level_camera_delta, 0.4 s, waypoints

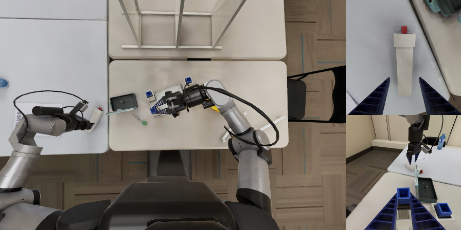R -63 620 38, -91 27 -32, -34 -2 94, 24. L -466 782 -20, 3 100 6, 89 0 -46, 58. Camera 849, 4 100 2, 100 -4 0

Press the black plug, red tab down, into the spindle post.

R501535498499500500477 L500500500500500500501
